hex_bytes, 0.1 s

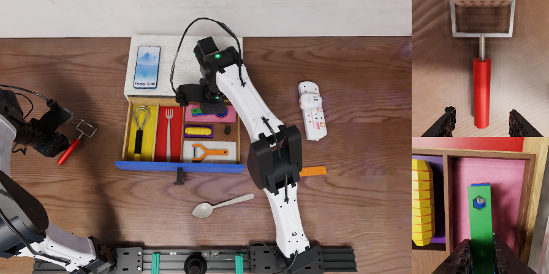R 6 775 357, -18 98 -2, -6 1 100, 15. L -424 782 250, 10 98 15, 83 0 -55, 41. Camera 866, 1 95 32, 100 -1 0

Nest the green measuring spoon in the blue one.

7FA8058198097FC803FFF8008008008008008008DB
